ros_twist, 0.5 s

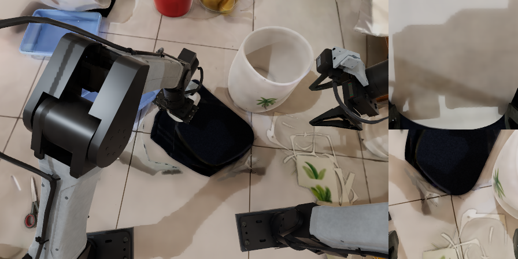R 263 -312 265, 4 46 -89, 91 -38 -15, 97. L 371 1 21, 0 0 -100, -60 -80 0, 89. Camera 115 -1 621, 30 -9 -95, -11 -99 6

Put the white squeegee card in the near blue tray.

right_twist: {linear: {x: 0.000, y: 0.000, z: 0.000}, angular: {x: 0.00, y: 0.00, z: 0.00}}
right_gripper: {position: 0.098}
left_twist: {linear: {x: 0.006, y: 0.006, z: 0.133}, angular: {x: -0.01, y: -0.02, z: 0.00}}
left_gripper: {position: 0.048}
